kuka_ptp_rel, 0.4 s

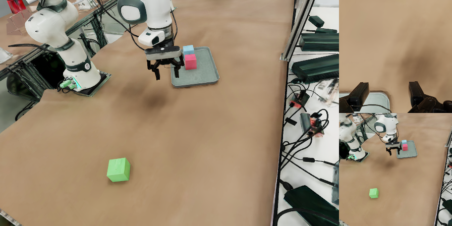R joints 8 5 -4 -136 -3 141 71, 505 31 134, -1 -3 -100, -89 -45 2, 64. Camera 838 -534 642, -35 56 -75, 90 41 -12

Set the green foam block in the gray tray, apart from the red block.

PTP_REL {A1 -7.08, A2 0.93, A3 -5.60, A4 1.06, A5 1.35, A6 0.18, A7 -14.07}
